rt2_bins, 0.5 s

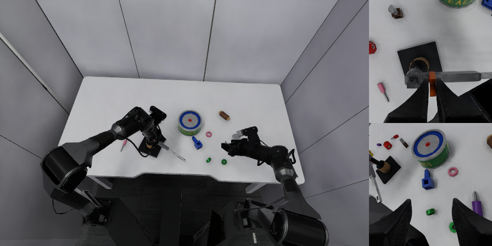R 252 -218 170, 48 57 -67, 45 -81 -37, 48. L 289 102 153, 19 -5 -98, -54 -84 -6, 7. Camera -89 -22 936, 50 -1 -87, 2 -100 2

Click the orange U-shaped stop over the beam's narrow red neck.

0 128 128 128 128 128 128 129 128 129 126 128 128 128 255
